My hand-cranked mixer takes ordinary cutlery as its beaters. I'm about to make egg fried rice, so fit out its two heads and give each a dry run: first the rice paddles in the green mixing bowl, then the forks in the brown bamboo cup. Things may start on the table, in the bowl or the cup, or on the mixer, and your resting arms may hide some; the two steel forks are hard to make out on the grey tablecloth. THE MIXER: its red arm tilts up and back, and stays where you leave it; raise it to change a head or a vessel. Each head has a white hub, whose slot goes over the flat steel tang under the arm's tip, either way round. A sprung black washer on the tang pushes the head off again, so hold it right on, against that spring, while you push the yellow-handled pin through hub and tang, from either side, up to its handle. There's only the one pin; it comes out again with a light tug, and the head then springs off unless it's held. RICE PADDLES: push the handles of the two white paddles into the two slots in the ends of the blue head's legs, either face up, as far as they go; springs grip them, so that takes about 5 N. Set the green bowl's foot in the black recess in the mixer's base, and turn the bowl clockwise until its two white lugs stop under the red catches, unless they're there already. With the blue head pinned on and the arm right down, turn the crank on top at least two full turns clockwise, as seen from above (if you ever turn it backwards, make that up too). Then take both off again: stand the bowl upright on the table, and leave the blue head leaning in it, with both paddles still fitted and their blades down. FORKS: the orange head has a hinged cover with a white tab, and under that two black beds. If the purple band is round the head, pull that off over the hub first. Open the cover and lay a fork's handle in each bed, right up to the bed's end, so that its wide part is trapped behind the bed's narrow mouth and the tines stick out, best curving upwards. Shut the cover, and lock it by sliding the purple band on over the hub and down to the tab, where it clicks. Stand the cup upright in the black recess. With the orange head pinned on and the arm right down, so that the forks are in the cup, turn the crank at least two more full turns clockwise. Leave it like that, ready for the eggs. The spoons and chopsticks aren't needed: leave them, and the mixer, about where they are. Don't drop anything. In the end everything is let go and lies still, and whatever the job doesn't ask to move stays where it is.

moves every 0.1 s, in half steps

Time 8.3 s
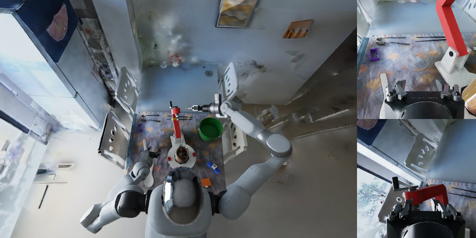C560 R521769420423555533564568536041e624701322 L466826371518566573598492483068e392789250

R547526482496512490500 L524490495494504500492e474488547
R555532484493516488500 L531490487490504498493e471486561
R565538483493518488500 L538482488492506498495
R543526486496512492500 L528488493496504498500
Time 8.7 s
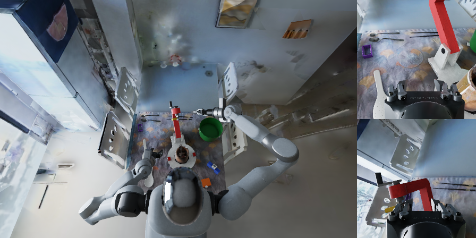C560 R532776418431562538572564526041e628699316 L471824368520571568598490481062e388787260

R542528488494512492500 L530488493494504500492e490496548
R550536490494514490500 L535488486490504500492e489494567
R560544487493516488500 L538480490492506500494
R542532490494512492500 L528486493494504498500
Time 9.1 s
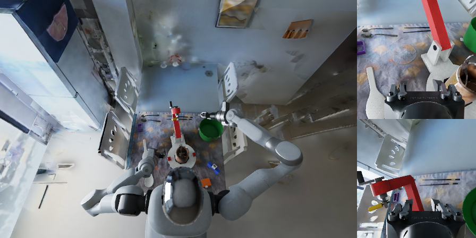C560 R540782416439568542578560517041e631699313 L477823366521575563597489480055e388788269

R540532492494512494500 L530486493494502498493e504502550
R550542494494516490500 L536486488492504500493e509504566
R558552491489518488500 L540482490492504502495
R538534492494510494500 L532486495
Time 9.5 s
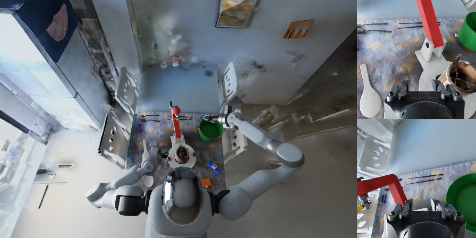C560 R550791414448574543583555505041e633700311 L483821363522579557597488479049e391789282

R540534496494512492500 L532486497494502502492e515498565
R550544494492516490500 L532488497490502504492e503470606
R554552492489516488500e510518496 L532484503490500506494
R540536494494512492500e512522495 L520490503494500506500
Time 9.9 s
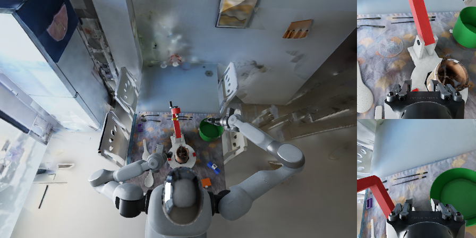C560 R559800413458579544587549493041e634701310 L490819362520584551597489480041e392781302

R538538492492512492500 L516488507494500508494e489392621
R548544492489516488500 L526492499490498506494e506376632
R558554489487518485500 L525484511492498510500
R538536492492512490500e508522500 L518490507494500508500
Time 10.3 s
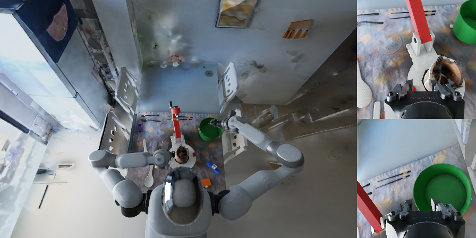C560 R568808412469585542589541481041e634703311 L495817361515588545598492481036e393761325

R538534494491512488496e510530500 L522490509494500506500e533430567
R550540494489516486500 L526492503490498508500e543416574
R554544492489518486500 L530486511492498508500
R556546492489518484500 L525500515492498508500
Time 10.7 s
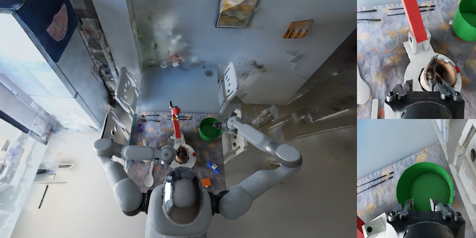C560 R576814410480590539590533470038e634706312 L499816361511591540598496483036e400749336

R556548488487518483500e501532512 L521514515494498506500e540458538
R552542490487516485500e505540512 L517518515494496504500e533458533
R528526497494510492500 L511508512
R526520499496508492500 L509510514500500502500
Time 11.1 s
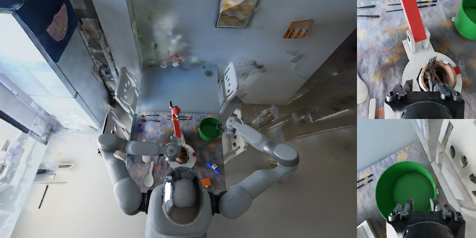C560 R586822408494594533589520458038e634712314 L502819363507593536599498485036e407742342

R526520497494508492500e504528504 L508516510500500502500e517468515
R528522495494508492500e506538502 L508516508e519456517
R522518497496508496500 L505510512500500502500
R518514499496506496500 L506510508
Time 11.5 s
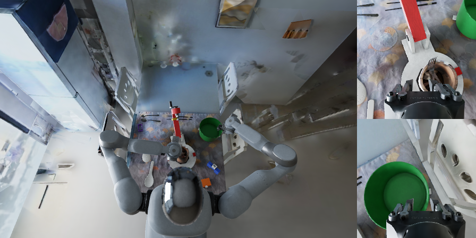C560 R589826407499595530588515454038e635716315 L503822364506593535599499485036e409737344

R516510499498506496500 L506508506e514470509
R514510499498504496500e506532498 L506508504e515462511
R514514495496504496500e508538496 L504504508500502502500
R514514497496506496500 L504506506
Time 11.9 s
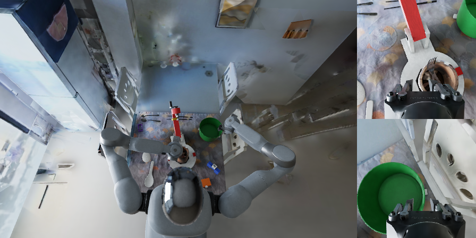C560 R592828407503596528586512451038e635720315 L504824364505594534599500485036e411733346

R514508499 L506504506
R506504502e504516498 L504502504e510480506
R504502500e506516496 L504500502e508480506
R504502500 L502496504
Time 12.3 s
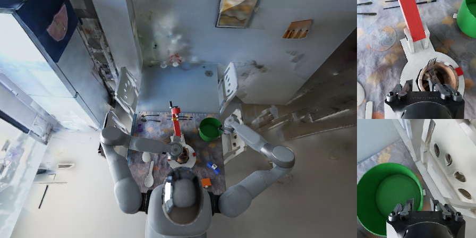C560 R593829406505596527586510450038e636723315 L504824365505594534599500485036e412731346

R504500500 L504498502
R504502500 L504498502
R504502500
R504502500
hold
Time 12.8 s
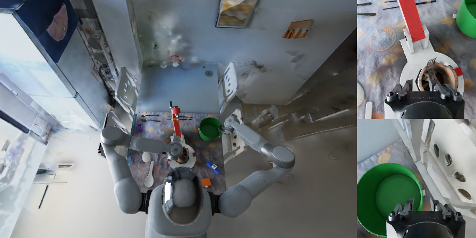C560 R593829406505596527586510450038e636723315 L504824365505594534599500485036e412731347

hold
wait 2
R500524502500502500495 L502524504
R498546504500506500495 L502548508
R496550500498504500489 L498554504498498502490
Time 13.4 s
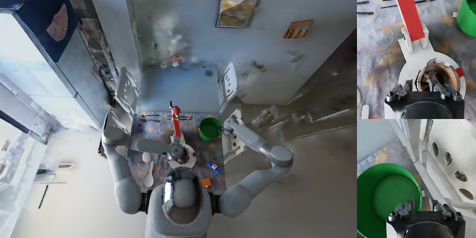C560 R594833407505596527585510448034e635724316 L505828366506594535599500484036e413732347

R496540500500500500492e500544502 L496542500498498500490
R498526502500500500494e506544494 L500526500500498500492
R496520496 L496520498e508492504
R498506502500500500473 L500510500500500500473e508486504
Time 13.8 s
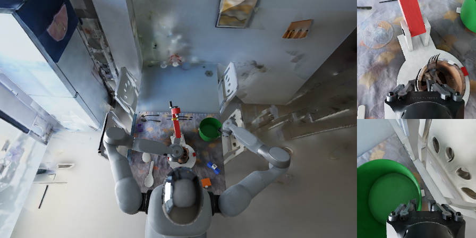C560 R594839407506596526584509447021e635731316 L505835366505594534599500485022e415734348

R498500502502498500474 L498502502500500500473
R494498502502498500483 L498500500500500500483
R494500498 L500500500498500500492
R494500498 L500500500498500500492
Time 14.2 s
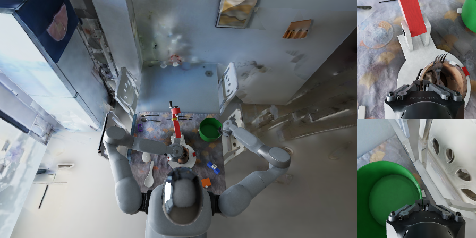C560 R594839407506596527585510448003e635731316 L505835366505594534599500485008e415733348

R494500498 L500500500500500500492
R494474498 L498462500
R496448498 L498424500
R490440500502496502497e515504477 L479426515504510500492
